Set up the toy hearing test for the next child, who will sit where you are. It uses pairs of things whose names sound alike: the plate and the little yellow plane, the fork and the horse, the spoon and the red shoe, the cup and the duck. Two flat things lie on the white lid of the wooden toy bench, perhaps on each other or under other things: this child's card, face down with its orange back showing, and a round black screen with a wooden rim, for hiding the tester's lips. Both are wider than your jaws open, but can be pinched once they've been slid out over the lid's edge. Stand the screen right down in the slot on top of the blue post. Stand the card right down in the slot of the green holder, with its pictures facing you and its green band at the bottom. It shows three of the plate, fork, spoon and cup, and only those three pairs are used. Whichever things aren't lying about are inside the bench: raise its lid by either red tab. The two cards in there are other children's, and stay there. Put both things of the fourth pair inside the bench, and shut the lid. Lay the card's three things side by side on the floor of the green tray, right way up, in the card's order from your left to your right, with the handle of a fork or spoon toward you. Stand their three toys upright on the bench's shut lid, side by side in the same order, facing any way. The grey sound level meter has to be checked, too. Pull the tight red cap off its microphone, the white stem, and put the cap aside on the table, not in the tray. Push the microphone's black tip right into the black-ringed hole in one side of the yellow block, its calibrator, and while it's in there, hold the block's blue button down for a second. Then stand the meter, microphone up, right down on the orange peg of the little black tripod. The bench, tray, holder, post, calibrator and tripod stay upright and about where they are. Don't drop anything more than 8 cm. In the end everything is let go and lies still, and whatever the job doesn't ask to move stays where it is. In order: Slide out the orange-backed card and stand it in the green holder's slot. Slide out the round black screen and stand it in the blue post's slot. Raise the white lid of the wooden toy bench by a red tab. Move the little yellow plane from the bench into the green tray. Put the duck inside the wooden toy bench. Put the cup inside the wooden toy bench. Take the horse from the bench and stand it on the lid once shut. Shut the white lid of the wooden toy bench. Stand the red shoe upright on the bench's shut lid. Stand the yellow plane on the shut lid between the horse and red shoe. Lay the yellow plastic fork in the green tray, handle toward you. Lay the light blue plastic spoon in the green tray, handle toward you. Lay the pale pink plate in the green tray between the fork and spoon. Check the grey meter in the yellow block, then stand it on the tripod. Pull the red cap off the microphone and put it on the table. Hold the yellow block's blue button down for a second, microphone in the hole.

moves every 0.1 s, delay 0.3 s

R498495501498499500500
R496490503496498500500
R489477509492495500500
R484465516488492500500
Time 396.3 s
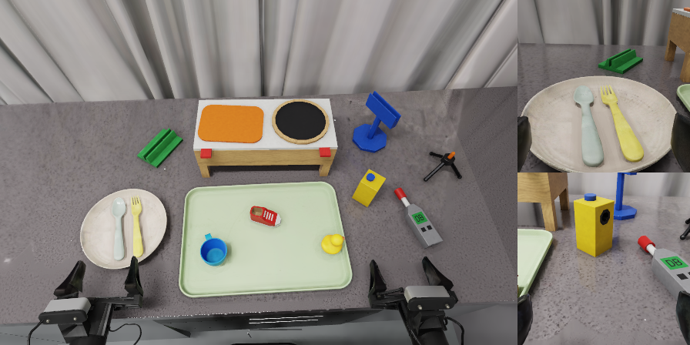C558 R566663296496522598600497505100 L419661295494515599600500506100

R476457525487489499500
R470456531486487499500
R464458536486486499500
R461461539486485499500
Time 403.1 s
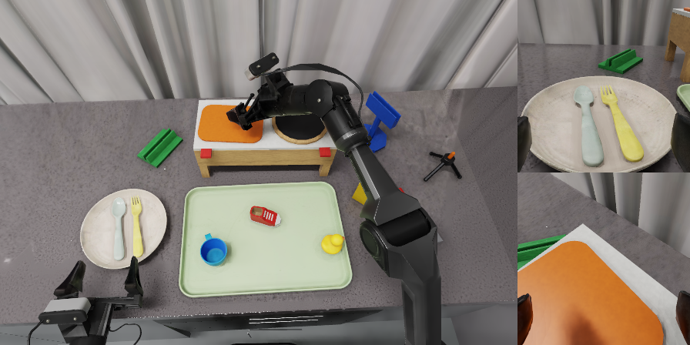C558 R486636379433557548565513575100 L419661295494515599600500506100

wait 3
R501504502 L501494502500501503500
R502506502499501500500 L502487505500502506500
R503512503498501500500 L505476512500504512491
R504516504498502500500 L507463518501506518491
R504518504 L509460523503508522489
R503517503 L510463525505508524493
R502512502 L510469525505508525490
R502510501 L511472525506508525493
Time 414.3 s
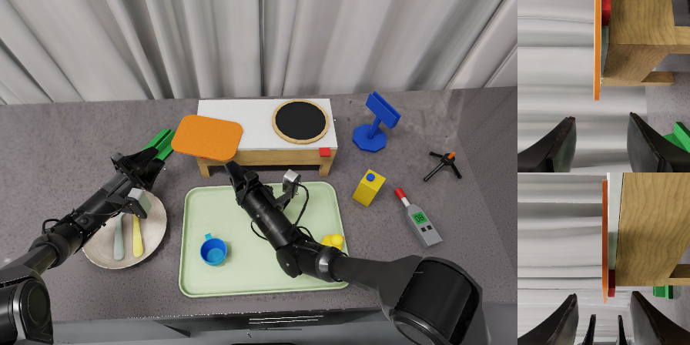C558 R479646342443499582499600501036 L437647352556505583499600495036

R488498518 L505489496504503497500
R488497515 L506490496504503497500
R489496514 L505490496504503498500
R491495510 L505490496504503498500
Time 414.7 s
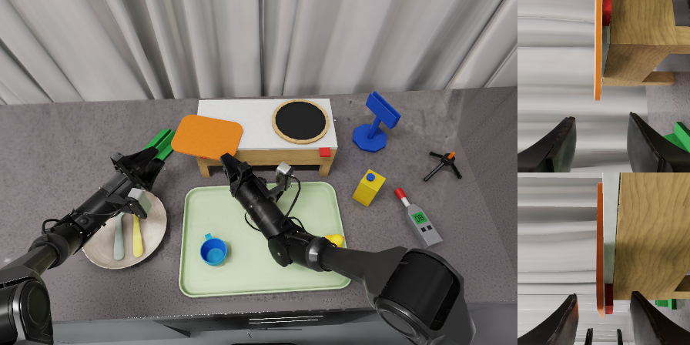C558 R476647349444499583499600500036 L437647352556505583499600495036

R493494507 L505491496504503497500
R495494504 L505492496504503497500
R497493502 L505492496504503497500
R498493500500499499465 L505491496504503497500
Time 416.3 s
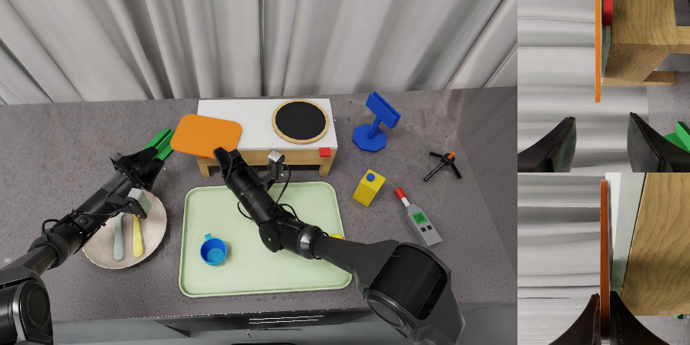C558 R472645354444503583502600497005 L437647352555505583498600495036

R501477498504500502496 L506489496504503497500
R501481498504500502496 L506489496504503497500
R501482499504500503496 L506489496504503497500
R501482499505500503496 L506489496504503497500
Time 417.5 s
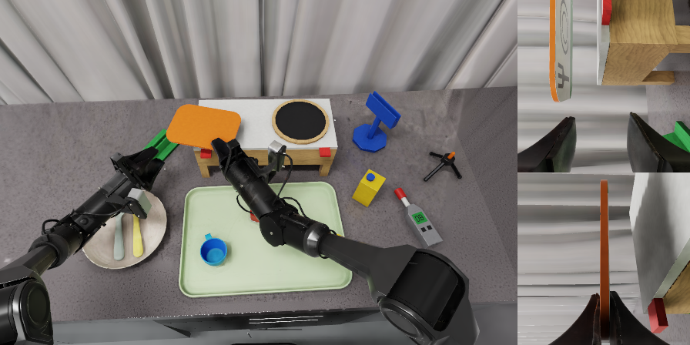C558 R472637353444500583500600500005 L437647352555505583499600495036

L506490496504504497500
R504499494500498500496 L506488494502503499500
R508497489500496500496 L506487492500502500500
R515496479500493500496 L511479483500503500500
R521497472499490500496 L514476477500503500500
R521499471499489500496 L514479476499503500500
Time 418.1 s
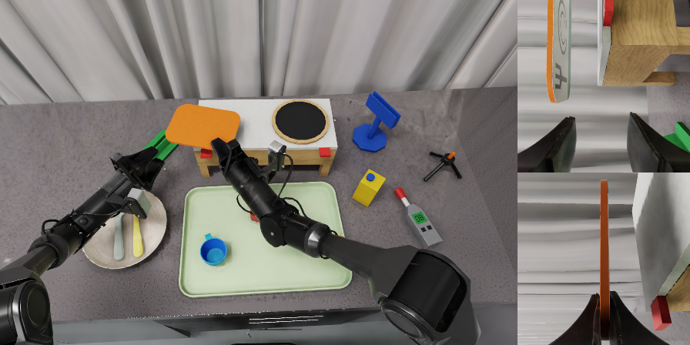C558 R472635351442499581500600500005 L437645351556504583499600496036

R520500471499489499496 L515487474498503500500
R520501471499490499496 L514494472497502501500
R520502471498490499496 L515497470496502501500
R514505482497494500496 L508502482496499501500
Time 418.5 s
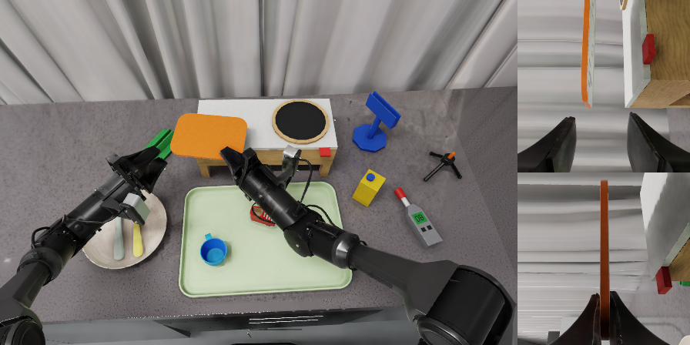C558 R479632342432499573499600501005 L444634342562499578501600501036

R509508490497496500496 L506506485496499501500
R507510495497498500496 L504510488495498501500
R507511497496499499496 L504511488495498501500
R506511499496500500496 L503511490495497501500
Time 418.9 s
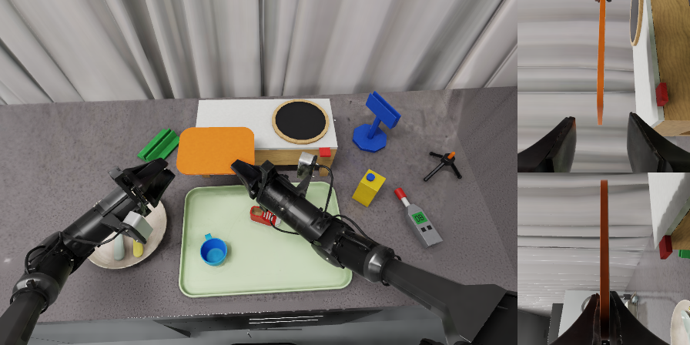C558 R484629333425498566499600503005 L450629331567497574501600503036

R506512501496501500496 L500511494495497501500
R505513503495501500496 L498512499494496501500
R505513505495502500496 L496514502494495501500
R504512506496502500496 L496514503494495501500
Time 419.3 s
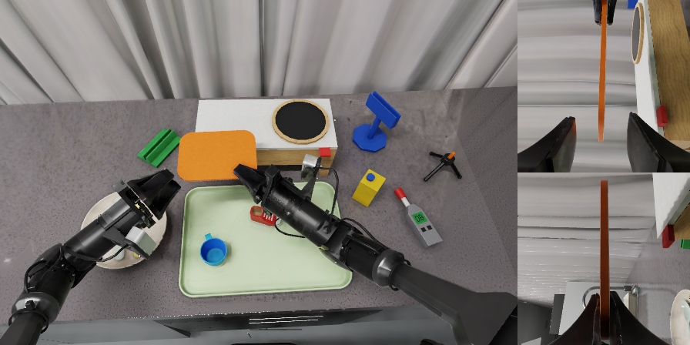C558 R485628330422497563500600503005 L454628324570496571502600504036

R503513507496503500496 L495515504494495501500
R503513507495503500496 L494514505494494501500
R503513507495503500496 L494515505494494501500
R503513506496502500496 L493515507494494501500
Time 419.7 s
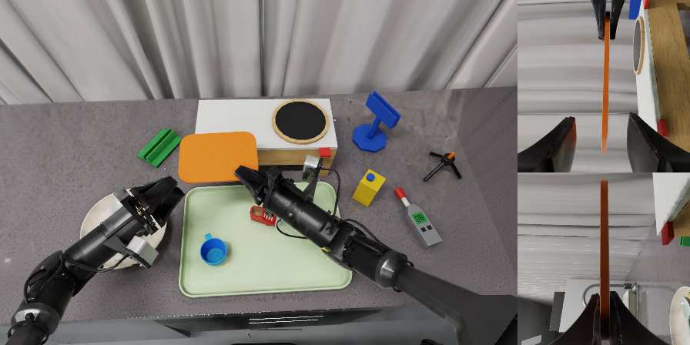C558 R485628330422497562500600503005 L456628321572496570502600504036

R502511506497502499496 L491515511493494502500
R501508504 L490515513493493502500
R500504502 L490515513494493501500
L489514514494493501500
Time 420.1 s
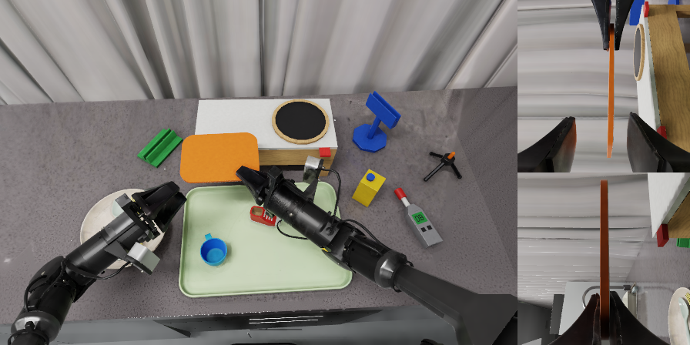C558 R486630331423499564500600501005 L458628319573495569502600505036

L489514514494493502500
L490513514494493502500
L490513514495493502500
L490512513495493502500
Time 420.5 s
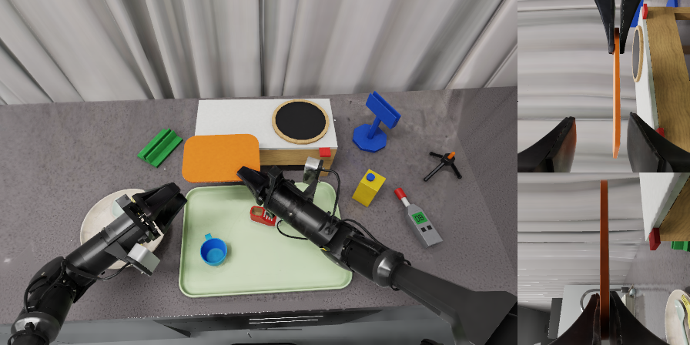C558 R486631331423500564500600500005 L458628318573496568502600504036

L490511511496493502500
L492509509497494503500
L494508507497495503500
L496505504498497502500
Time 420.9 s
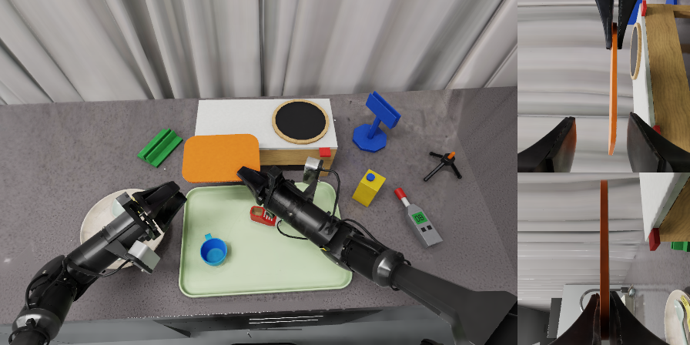C558 R486631331423500564500600500005 L457629320572496570503600502036

L498503501
hold
hold
hold
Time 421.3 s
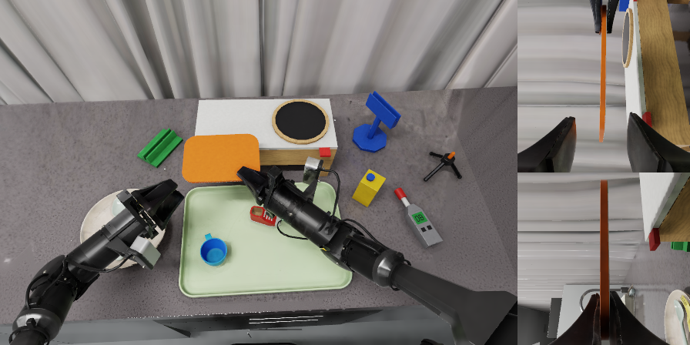C558 R486631331423500564500600500005 L455631322568500573501600499036

L503499502
L505498505
L510497511
L512496516
L509495514502500500500
L509494512
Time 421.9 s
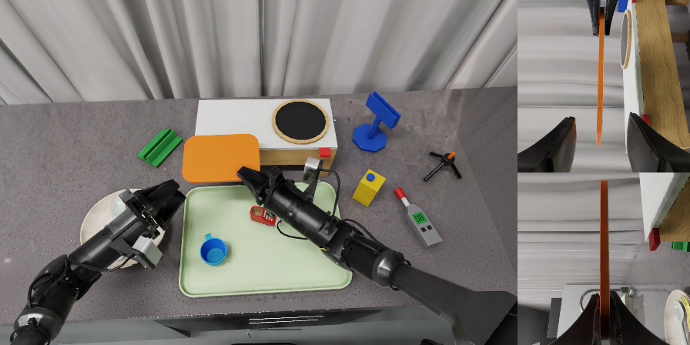C558 R486631331423500564500600500005 L457632323569501573501600498036

L509494510
L510493510
L509493508
L508493507503501501500
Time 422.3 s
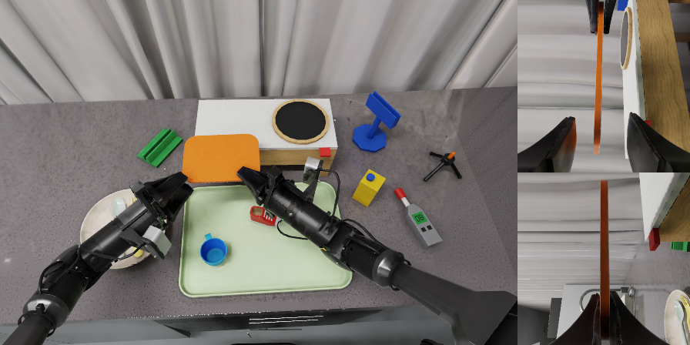C558 R486631331423500564500600500005 L459632327568501573501600497036

L508493506503501501500
L507493504503501501500
L506492503503501500500
L506491503503502500500
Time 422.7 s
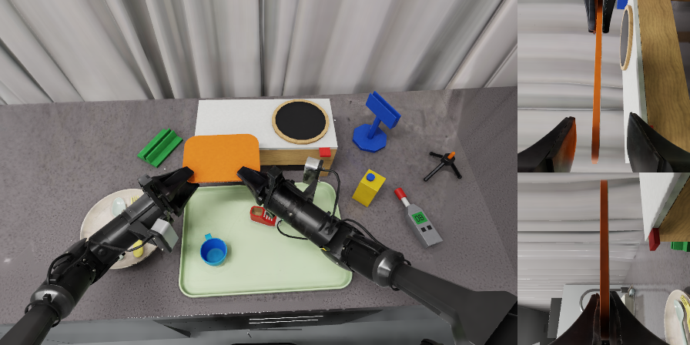C558 R486631331423500564500600500005 L462632330568502573501600497036

L505491502504502500500
L505491500504502501500
L504491498504502501464
L504490498504502500464
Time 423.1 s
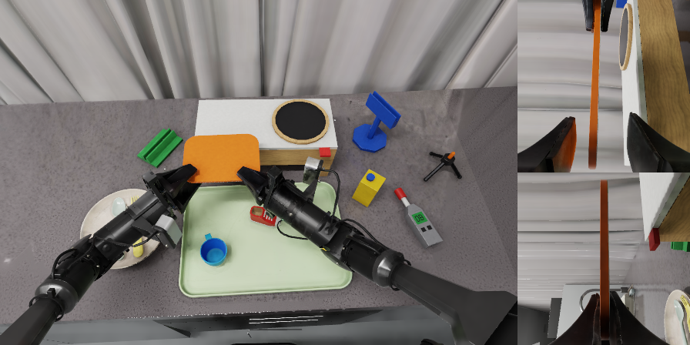C558 R486631331423500564500600500005 L463633331568502574501600496036

L503491498503502500480
R500496500 L503492498503502500495
R500495500 L503492498
R500496500 L503493497
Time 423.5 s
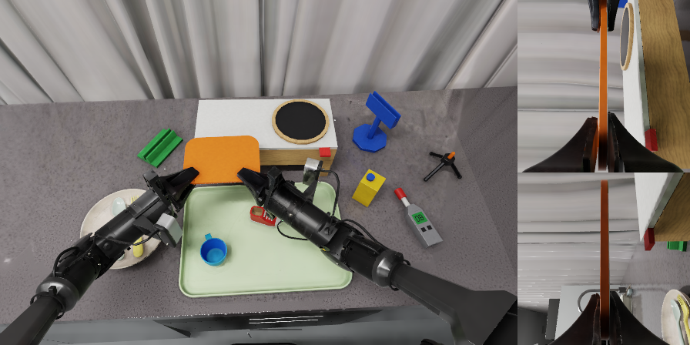C558 R486632331424501564501600499005 L463632332568502574501600497005

R500496500 L503494498
R500497500 L503495497
R500498499 L502496497
L502497497
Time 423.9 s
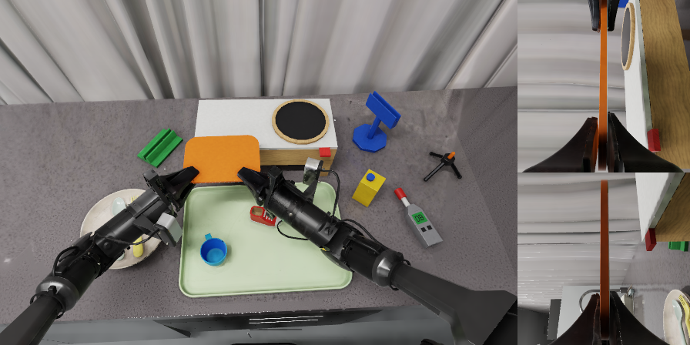C558 R486632331424501565500600499005 L463632332568501574500600498005

L502497497
L502497497
L502497498
L502498498
L501499498
L501499498
L501499498
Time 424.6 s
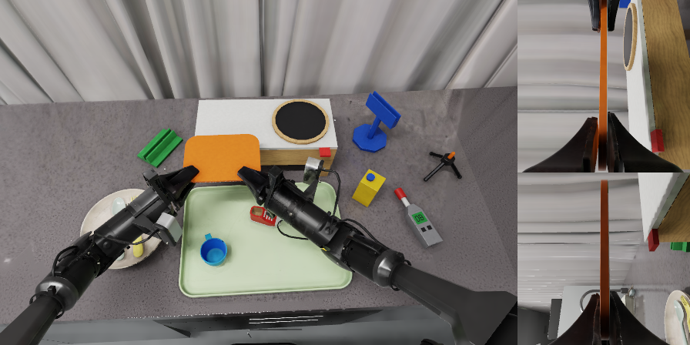C558 R486631331424500565500600500005 L463631332568500573500600499005

L502499499
L501500499
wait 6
R500501501499500500518
R499501500499500500518
R500501500499500500512
L494504505499496503496
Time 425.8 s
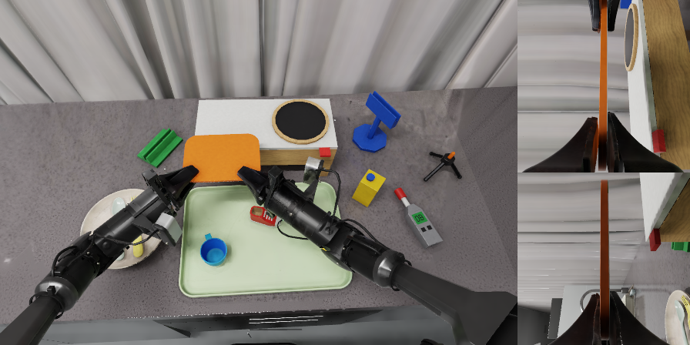C558 R486631331424500564500600500010 L463631332569500573501600499005

L493505507499495503496
L493505507499495503496
R502501500 L494504506499496502496
R504501499 L496502504
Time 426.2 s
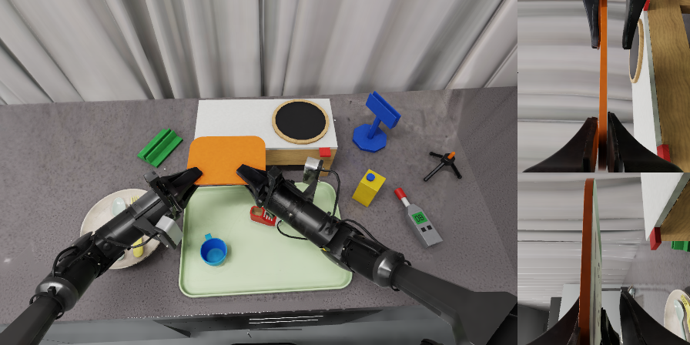C558 R486631331423500564500600501021 L465630330571498570502600500005

R508501495 L498501502
R512501491
R511500493
R511500494
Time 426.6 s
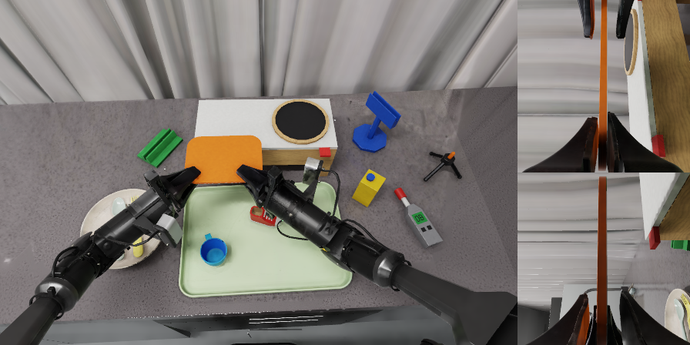C558 R486631331423500564500600500021 L464631331569500572501600499005

R510500494
R510500493
R510500494
R508500495
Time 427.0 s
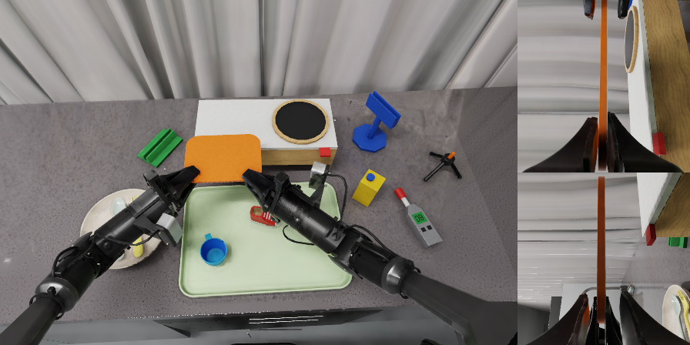C558 R490631328423501564500600499021 L464631332568500573500600499005

R508500496
R508500495
R508500496
R506501498
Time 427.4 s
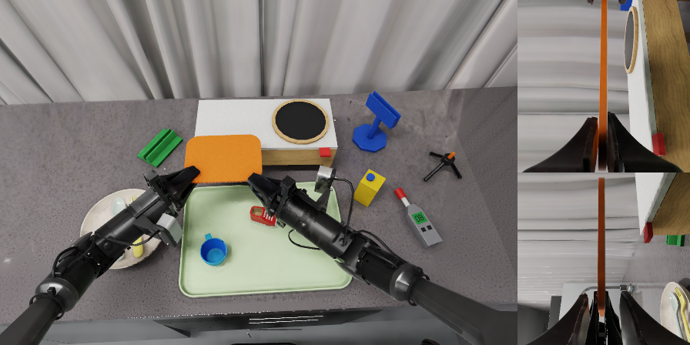C558 R492631326423501564500600500021 L464631331569500573500600499005

R504501499
R502501500
hold
hold
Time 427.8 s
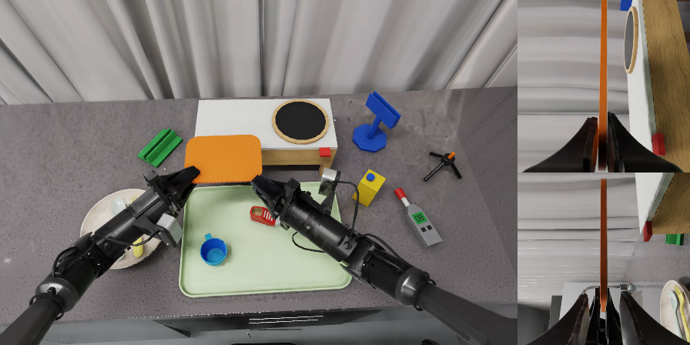C558 R493631325423501564500600500021 L464631331569500573500600499005

R502500501
hold
hold
hold
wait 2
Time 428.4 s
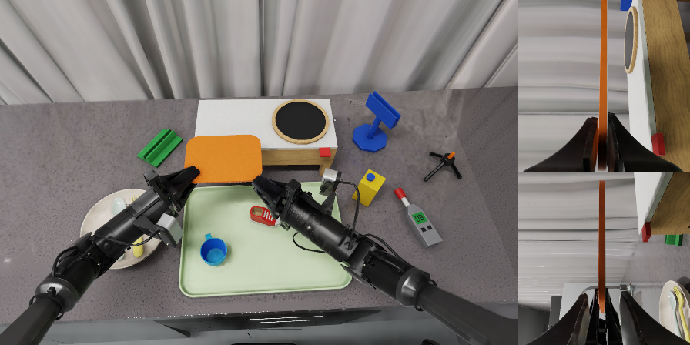C558 R494631325423501564500600500021 L464631331569500573500600499005

R501500502501501498500 L497500503499498500496
R501500504503502496500 L494499505499495499496
R503499510506505490511 L488499511496488498496
R505498516509508485511 L483499516493483496496
R505495520510510481514 L478499520490480495496
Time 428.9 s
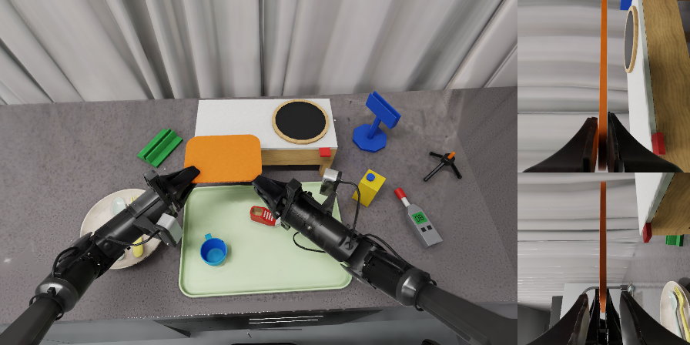C558 R494631325424500564501600501021 L463631332567501574501600499005

R503493520511510479510 L475498522489479494496
R501492520510508478513 L476493522489480493496
R500491519510506477509 L477488521490481492496
R498492519509504476513 L479486520489483492496
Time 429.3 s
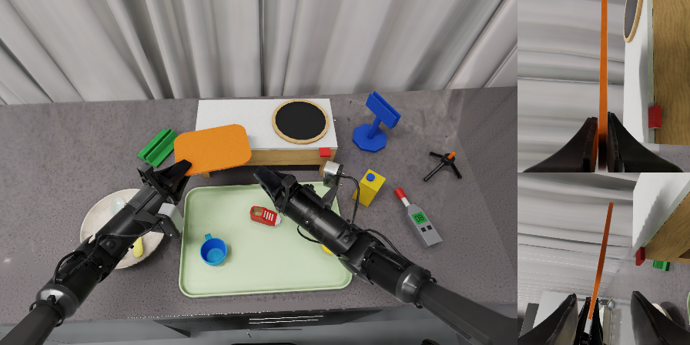C558 R496631330429505571517598510038 L458631336553505585506599490005

R496493519508503475509 L480485519489484491496
R495494520507502474513 L480484518489486491496
R496493520507501474509 L480485519489486490496
R496493520506498474513 L481488519488487490496
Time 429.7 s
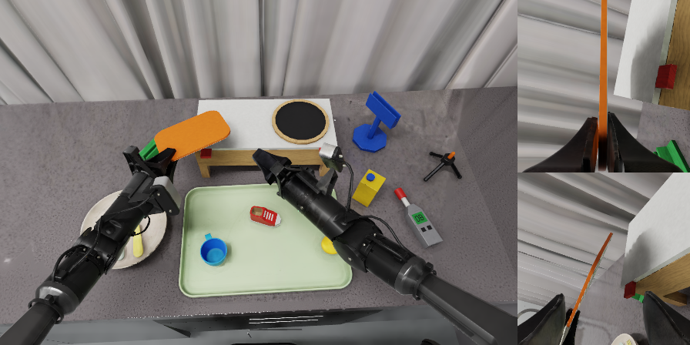C558 R497626337438513577544588521057 L448630344530516594522595477005

R498493521506496474509 L480490520488488490496
R502495523505495474513 L479491520488489490496
R505497525504494474509 L479492520488489489496
R510501527504493473513 L479493519487490489496
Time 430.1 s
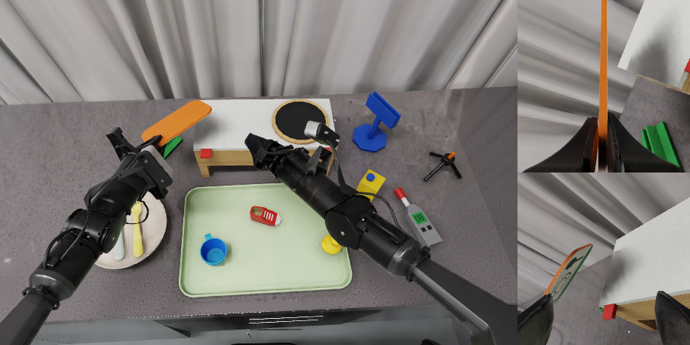C558 R496623344442521579562574526072 L443628349519527594539586467005

R513503529503491474509 L478495519487491489496
R518508529502490477511 L479497517488492490496
R521510529501490480508 L480499516489493491496
R518510522500491484500 L482498513492495494496
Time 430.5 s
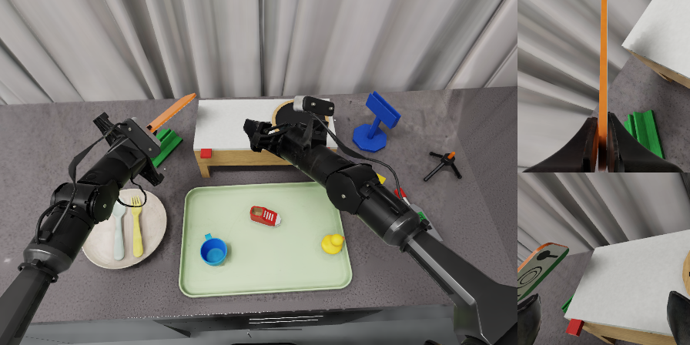C558 R498622353445533577579551534089 L437628354513542590557571459005

R519510520500491487500 L483499512493496494496
R520511520500491489500 L483499511494497494496
R522512521499490490500 L482501511493497494496
R514507512499492494500 L485498508496498497496
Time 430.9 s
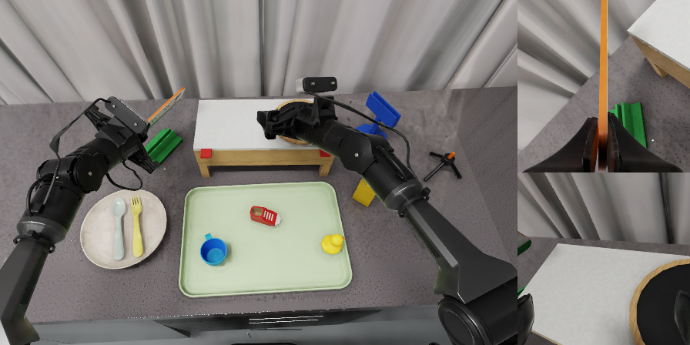C558 R506626365448543574585531542098 L433630358513553584570554454005

R513506510499491495500 L486500507495498497496
R515507512499490496500 L485502508494498495496
R519508516499489496500 L483504509492498493496
R516507512499490497500 L481509510489499490496
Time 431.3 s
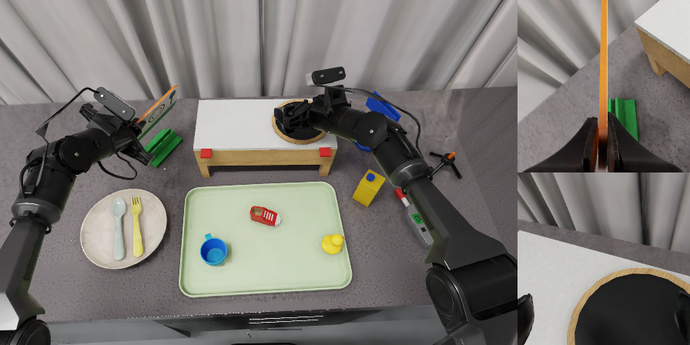C558 R516632375449549571585519548098 L429633362517560578578541452005

R511505507499490498500 L480513511488499488496
R501498498499492501500 L482514509488500487496
R493492492499493503500 L485513507490501488496
R489488489499494505500 L489508503492502490496
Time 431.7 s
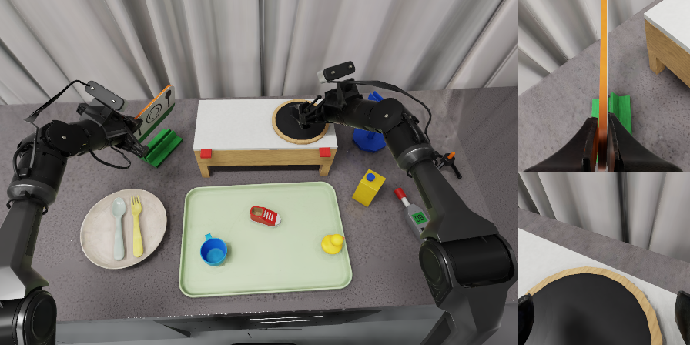C558 R525638383449552568584511554098 L425638366524566571584523450005

R487487488498495505500 L492503501494503492496
R488487488498495505500 L494500499496503494496
R488488488498495505500 L496496496498503497496
R490490489498496504500 L499493494499503499496
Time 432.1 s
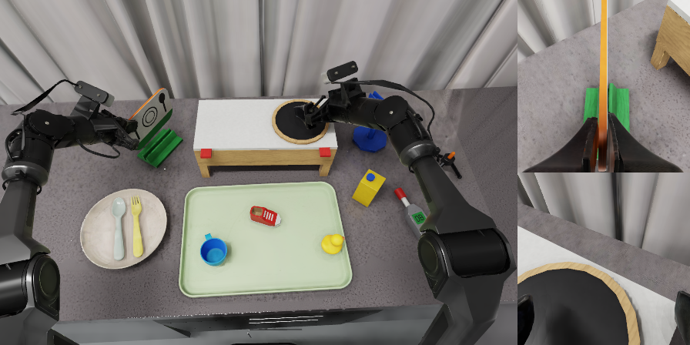C558 R527639384449552568583510555098 L420644370533569564587504451005

R493491492499497503500 L500491493
R496492495 L501490493
R498494497 L501491492
R499498499 L501491492
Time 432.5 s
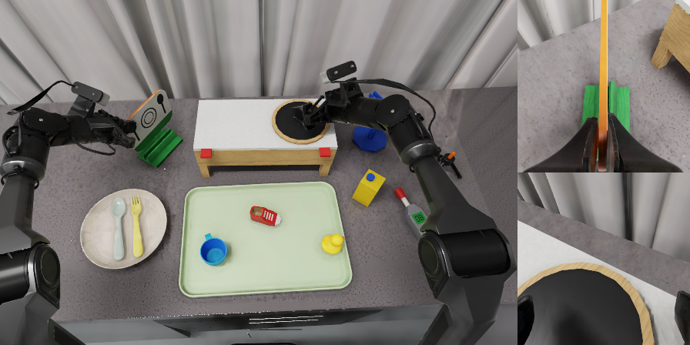C558 R524638382445552565580513558098 L419646371535569563587500451005

L501491493
L500493495
L500497497
L500503499
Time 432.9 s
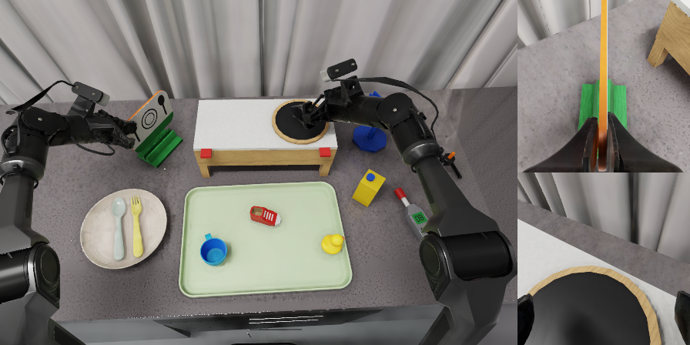C558 R524636381443551565580514559098 L419645370537570561586499449005

L501508500
L501509500
L501508501
L500507501
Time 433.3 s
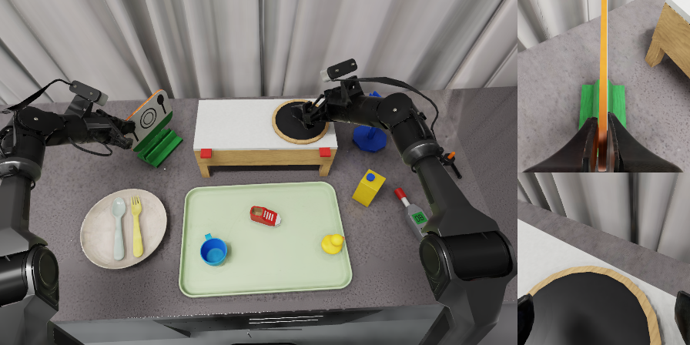C558 R524636381443551565580514559098 L419644369537570561585501448005

L500505501
L501504501
L501502502
L501502501
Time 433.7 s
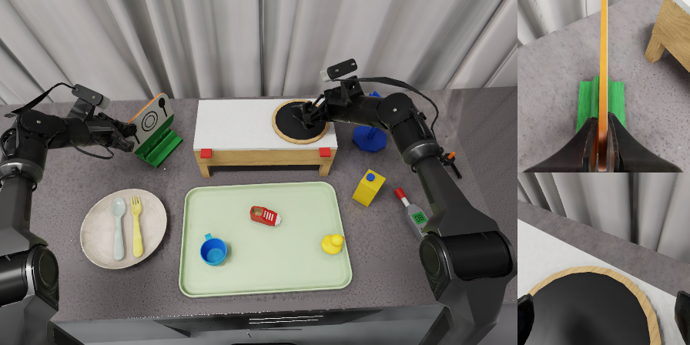C558 R524636381443551565580514559098 L419646369537570561585500448005

L501502501
L501502501
hold
hold
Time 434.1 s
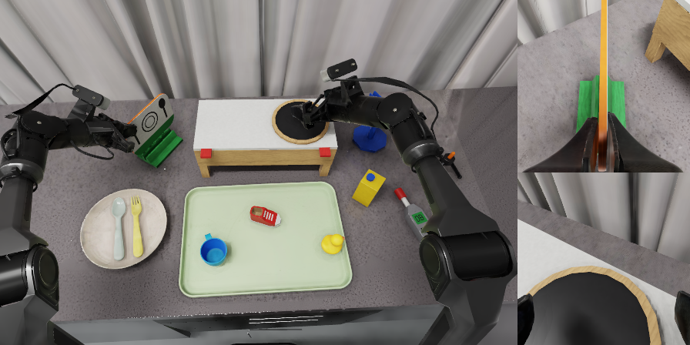C558 R524636381443551565580514559098 L419647369537570561585501448005

hold
hold
hold
hold
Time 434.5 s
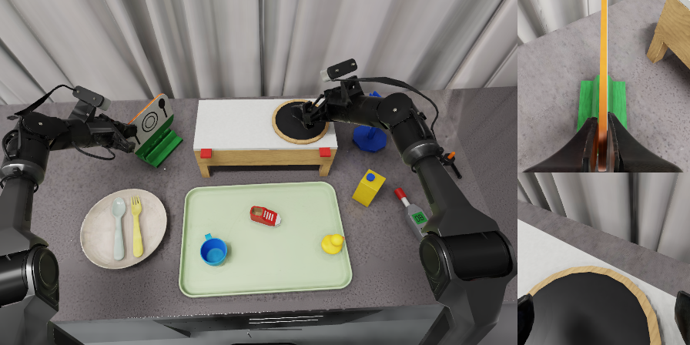C558 R524636381443551565580514559098 L419647369537570562586501449005

hold
R499503499 L499501500
R498505499 L498502500
R498511499498500500500 L497505500
R498516499 L497507499499500499496
R498520499 L496507500
R498523500 L496507500
R498522500 L495506500
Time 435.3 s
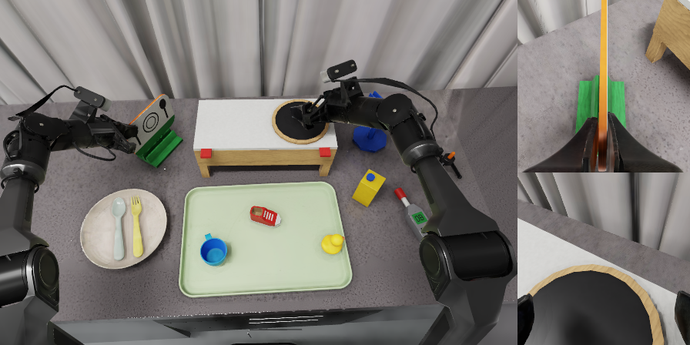C558 R524637381443552564580516558098 L420648369537570561585501448005

R499521501499500499500 L495505500
R499518500 L495505500
R499516500 L496507500
R498512499 L497510501
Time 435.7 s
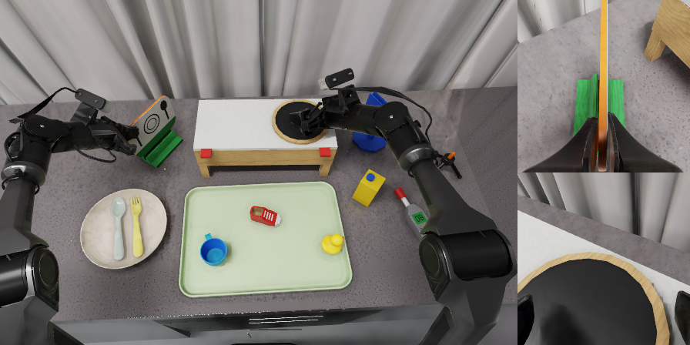C558 R523642381443552564580516558098 L420649368538569561585500447005

R498510499 L498512501
R496510497 L498514501
R494510495 L499516501499501499496
R490510492 L499516501
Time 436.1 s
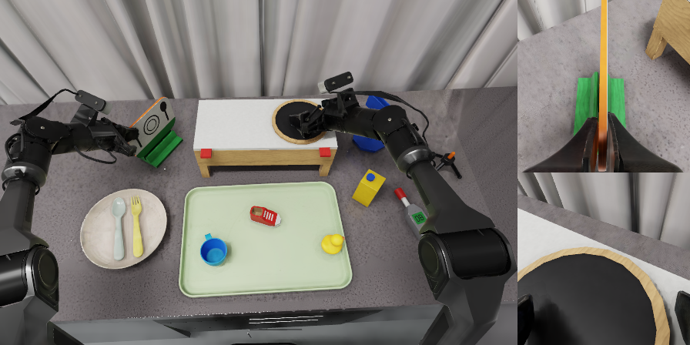C558 R523644381443551565580516558098 L419650368537569562585500448005

R486511488 L499516501
R482511485498498499500 L499514500
R480510483497498499500 L499512499
R479511483497498499500 L499509499
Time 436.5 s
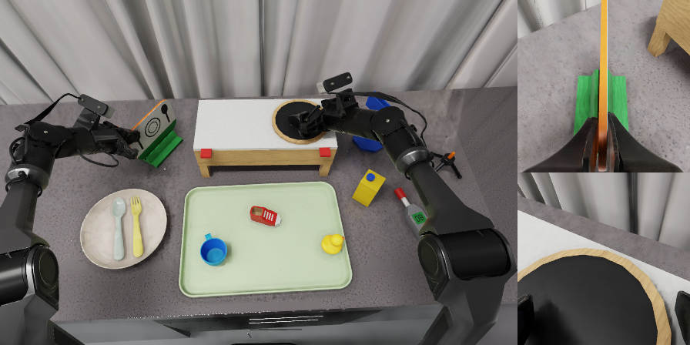C558 R523644381444551566581515557098 L419653369538569562585501447005

R479511482497498499500 L499507499
R479511482497498499500 L499506499
R480511482497498498500 L499505499
R480512482497498498500 L499505499
